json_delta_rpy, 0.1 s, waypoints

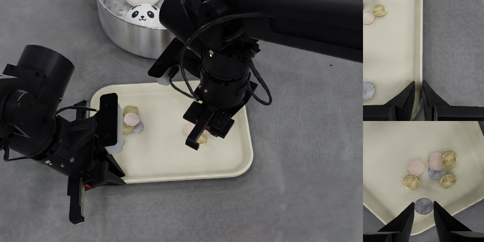R 332 -53 39, 3 -1 -100, 81 -58 3, 23. L 268 97 22, -1 -53 -85, -100 1 1, 9. Camera -33 31 620, 54 -4 -84, -8 -100 0

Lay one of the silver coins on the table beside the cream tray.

{"right": {"position": {"x": 0.1, "y": -1.7, "z": 4.6}, "rotation": {"roll": -0.7, "pitch": -0.1, "yaw": 0.2}, "grip": 0.18}, "left": {"position": {"x": 0.0, "y": 0.3, "z": 0.0}, "rotation": {"roll": 0.5, "pitch": 0.5, "yaw": -0.6}, "grip": 0.02}}
